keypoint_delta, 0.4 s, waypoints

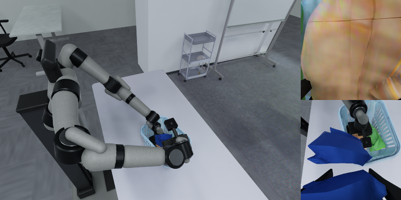R 91 653 409, -24 81 54, 92 1 40, 55. L 58 946 570, 3 97 -25, -81 -12 -57, 70. Camera 974, 0 68 73, 100 -1 0

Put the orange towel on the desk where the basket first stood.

R500500500537501516463500484 L498487505503500502493500498
